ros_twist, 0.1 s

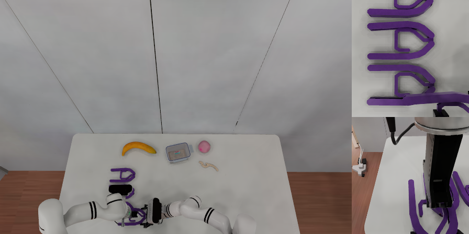R 268 115 56, -1 66 -75, 100 1 0, 64. L 269 179 61, 3 -2 -100, 0 -100 2, 5. Camera 67 -22 1351, 50 -1 -87, -1 -100 1

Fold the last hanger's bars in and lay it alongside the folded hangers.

right_twist: {linear: {x: 0.001, y: -0.004, z: -0.002}, angular: {x: 0.00, y: 0.00, z: 0.00}}
right_gripper: {position: 0.064}
left_twist: {linear: {x: 0.000, y: 0.000, z: 0.000}, angular: {x: 0.00, y: 0.00, z: 0.00}}
left_gripper: {position: 0.000}
